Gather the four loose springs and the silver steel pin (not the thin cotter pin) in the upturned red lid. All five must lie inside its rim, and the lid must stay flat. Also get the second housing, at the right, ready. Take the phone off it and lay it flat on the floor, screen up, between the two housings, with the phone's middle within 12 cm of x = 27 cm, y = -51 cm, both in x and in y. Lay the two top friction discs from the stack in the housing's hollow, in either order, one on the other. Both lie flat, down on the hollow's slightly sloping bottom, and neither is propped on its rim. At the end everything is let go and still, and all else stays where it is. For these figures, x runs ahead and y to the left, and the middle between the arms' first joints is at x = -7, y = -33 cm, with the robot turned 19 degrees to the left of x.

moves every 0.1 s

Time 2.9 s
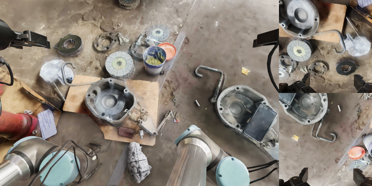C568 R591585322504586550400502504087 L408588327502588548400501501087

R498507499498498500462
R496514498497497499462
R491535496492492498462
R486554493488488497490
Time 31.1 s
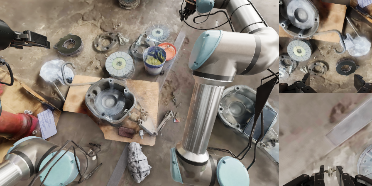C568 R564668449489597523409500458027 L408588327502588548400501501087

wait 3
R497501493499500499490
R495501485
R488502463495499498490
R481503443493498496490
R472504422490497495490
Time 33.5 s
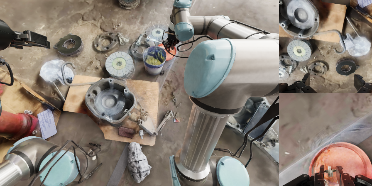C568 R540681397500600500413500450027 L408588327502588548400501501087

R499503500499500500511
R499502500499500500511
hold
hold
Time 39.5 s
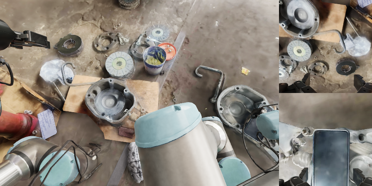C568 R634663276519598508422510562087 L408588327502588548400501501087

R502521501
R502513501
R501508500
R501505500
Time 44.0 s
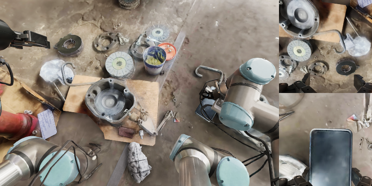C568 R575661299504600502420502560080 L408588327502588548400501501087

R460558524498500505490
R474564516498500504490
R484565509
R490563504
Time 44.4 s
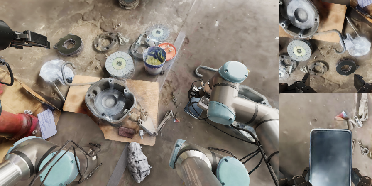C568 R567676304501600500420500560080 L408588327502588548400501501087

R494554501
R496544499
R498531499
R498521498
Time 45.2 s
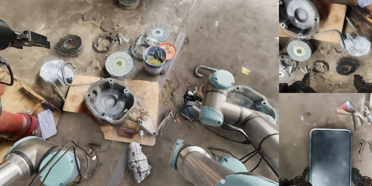C568 R566689305500600500420500560080 L408588327502588548400501501087

R499502498500500500507
R499501498500500500507
R499501498500500500507
R499501499
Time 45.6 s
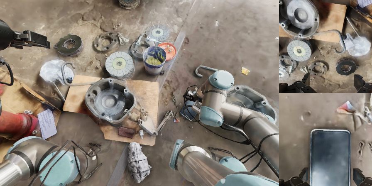C568 R566689305500600500420500560087 L408588327502588548400501501087

hold
hold
R499501499
R499501499
R499501498
R499501498
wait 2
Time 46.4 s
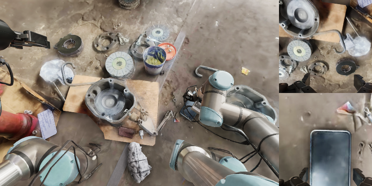C568 R566689304500600500420500560087 L408588327502588548400501501087

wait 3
R500493501
R500485501
R493471503
R487459506
R466457513500502500500
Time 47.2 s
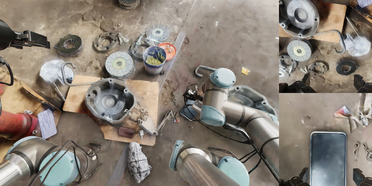C568 R565685305500600500420500560087 L408588327502588548400501501087

R446458520501504500500
R427460527501505500500
R413463531502506500500
R405464535502507500500
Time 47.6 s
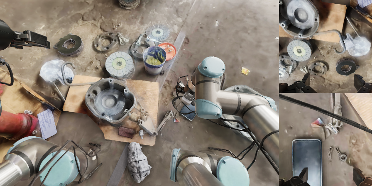C568 R552675310500600501422500563087 L408588327502588548400501501087

R400466537502507500500
R399467541501507500500
R399469545501507499500
R401471550501507499500
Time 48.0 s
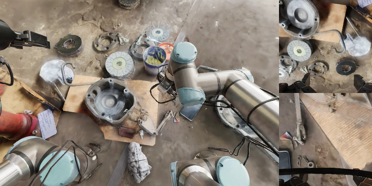C568 R525666321500600502427499568087 L408588327502588548400501501087

R403473555501507499500
R405475559502507499500
R406476563502506500500
R409478566502506500500
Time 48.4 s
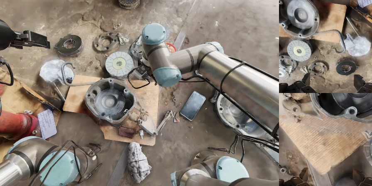C568 R502659335501600504430498572087 L408588327502588548400501501087

R410479569501506500500
R417481568501506500500
R422483566501506499500
R438487554501505499500
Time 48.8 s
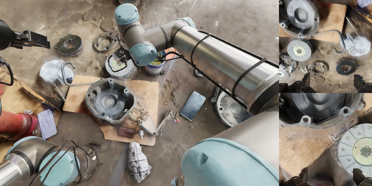C568 R482654351501600505434497575087 L408588327502588548400501501087

R452491543501503499500
R469495528
R482498517
R491499509
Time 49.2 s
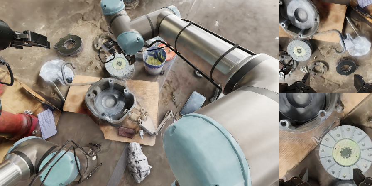C568 R473653359502600506436497576087 L408588327502588548400501501087

R496500504
R499500502
hold
hold
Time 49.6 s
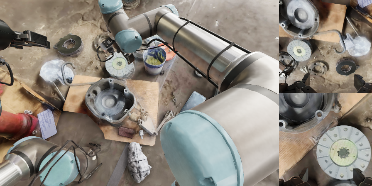C568 R472652360502600506436497577087 L408588327502588548400501501087

R502501499
R502501498
R502501498
R502501498
R501500499
hold
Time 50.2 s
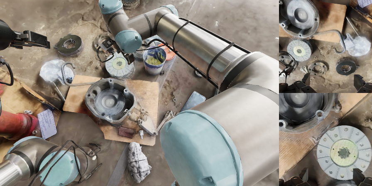C568 R472653360502600505436497577087 L408588327502588548400501501087

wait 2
R499506498
R496514496
R491532492
R486547488
R487554489
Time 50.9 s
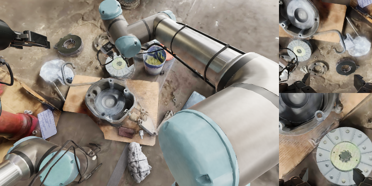C568 R470659359502600506436497576087 L408588327502588548400501501087

R490555492
R493549495
R496542497
R498532499
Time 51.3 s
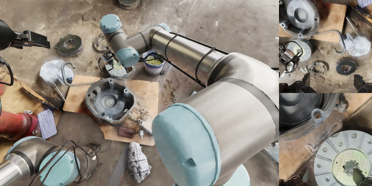C568 R468669357502600506436497576087 L408588327502588548400501501087

R499523499
R500516500
R500510499
R500507499
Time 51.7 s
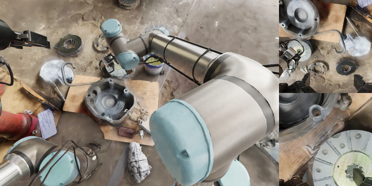C568 R468674357502600506436497576087 L408588327502588548400501501087

R500504499
R500503499499500500460
R500503500499500500460
R500502500499500500460
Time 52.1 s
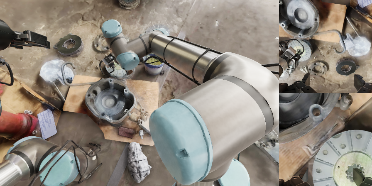C568 R468675357502600506436497576082 L408588327502588548400501501087

R500502500
R500501500500500500460
R500501500500500500460
R500501500500500500460
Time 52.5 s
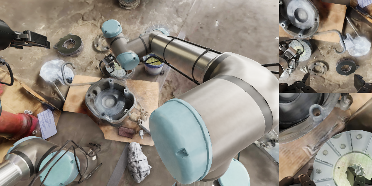C568 R468675357502600505436497576067 L408588327502588548400501501087

R500501500500500500460
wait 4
R500495500
R500489499
R500475499
R499461498
R499456499
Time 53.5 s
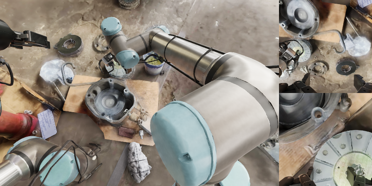C568 R468671357502600505436498576067 L408588327502588548400501501087

R499457499
R499468499
R499478499
R499486500
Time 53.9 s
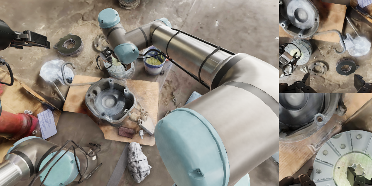C568 R468663356502600505436498576067 L408588327502588548400501501087

R499492500
R499495500
R499497500
hold
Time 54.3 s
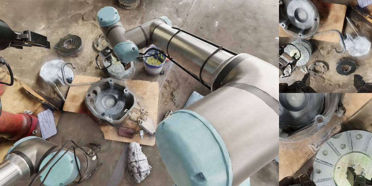C568 R468662356502600505436498576067 L408588327502588548400501501087

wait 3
R503499494
R506498487
R516495466
R525493447
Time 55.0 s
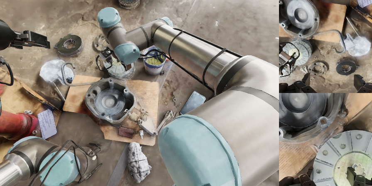C568 R469661354502600505436497576067 L408588327502588548400501501087

R538490428
R547489415
R558489409501501499490
R566489407
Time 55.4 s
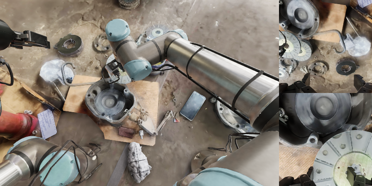C568 R480657334502600506436497577067 L408588327502588548400501501087

R576490411
R582492416501501498490
R590494424
R596496430501501497490
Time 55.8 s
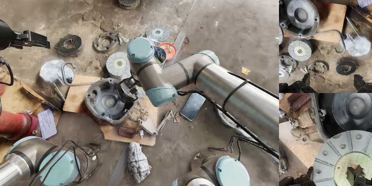C568 R499654314503600507436497577067 L408588327502588548400501501087

R602498439501501497490
R606500447501501497490
R610502456501501497490
R612503464501501497490
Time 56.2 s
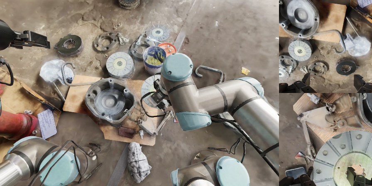C568 R525653301506600508437497578067 L408588327502588548400501501087

R614504471501501497490
R615505475501501497490
R616506478501501497490
R616506480501501497490
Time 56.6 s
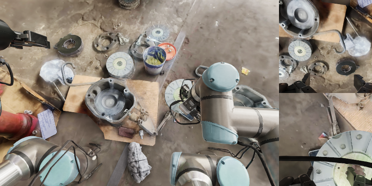C568 R550653296508599509437498578067 L408588327502588548400501501087

R616506481501501497490
R616506482501501497490
R616505482501501497490
R616505482501501497490
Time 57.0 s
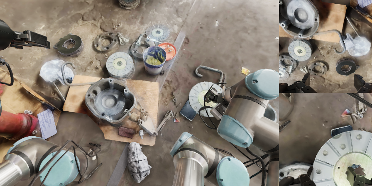C568 R578654293511599510438498579067 L408588327502588548400501501087

R617505481501501497490
R618504482501501497490
R612507483501500497490
R607510484501500497490
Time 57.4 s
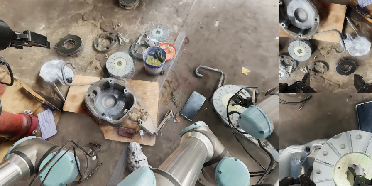C568 R610655289514598511439500579067 L408588327502588548400501501087

R584514488
R562519492
R538516495
R521513498
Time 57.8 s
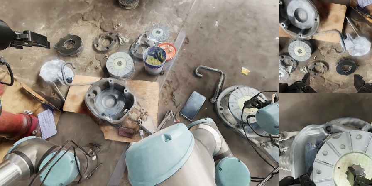C568 R627658286516598512439500579067 L408588327502588548400501501087

R510509499
R504506499
R502504500
R501503500
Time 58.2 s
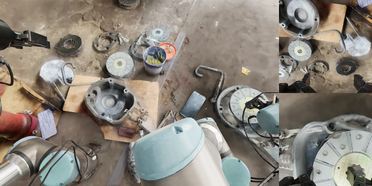C568 R628660286516598512439500579067 L408588327502588548400501501087

R500502500
R500502500
R499502500
R499502500
R499502500
R499502500
R499502500
R499502500
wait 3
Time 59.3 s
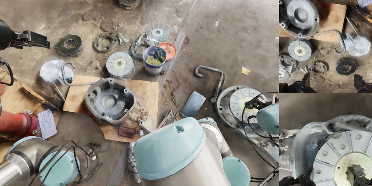C568 R628660286515598512439500579067 L408588327502588548400501501087

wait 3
R499506499
R497513498500501500490
R498525499
R499535500
R502543502
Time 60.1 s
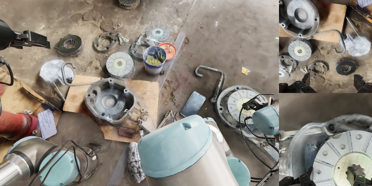C568 R628665286515598512439500579067 L408588327502588548400501501087

R504548504
R505544504
R504539504
R503528503
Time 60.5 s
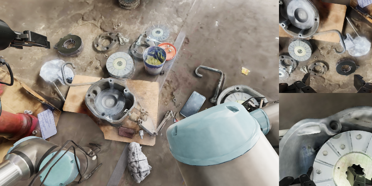C568 R629676287515598512439500579067 L408588327502588548400501501087

R502519502
R501512501
R501507501
R500504500500500500520
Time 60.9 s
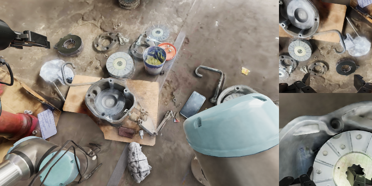C568 R630680287515598512439500579067 L408588327502588548400501501087

R500502500500500500520
R500501500500500500520
R500500500500500500520
R500500500500500500520
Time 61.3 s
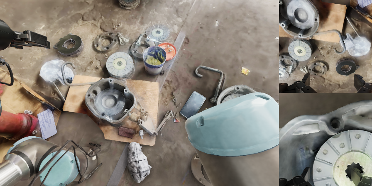C568 R630680288515598512439500579084 L408588327502588548400501501087

R500500500500500500505
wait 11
R498494499
R497487498
R495468496
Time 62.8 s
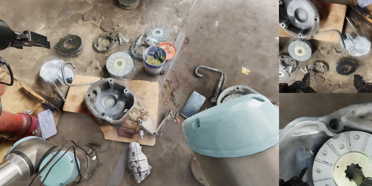C568 R629679287515598512439500579087 L408588327502588548400501501087

R493451494
R484444496
R475441499
R453454509
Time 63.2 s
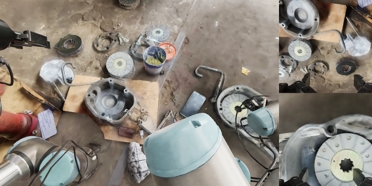C568 R626667286515598512439500579087 L408588327502588548400501501087

R435467518500500501500
R417479527499500502500
R405486532
R397490536499499503500
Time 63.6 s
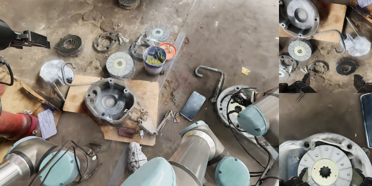C568 R611661291514598511439499579087 L408588327502588548400501501087

R393492537499499502500
R391493537499499502500
R390494537498499503500
R390495538498499503500
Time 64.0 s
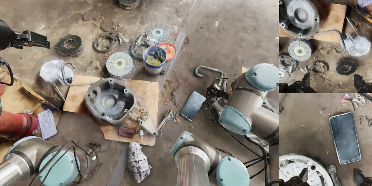C568 R582659301511599510439499579087 L408588327502588548400501501087

R389495538498499503500
R389495539
R388495539499499502500
R389495541499499502500
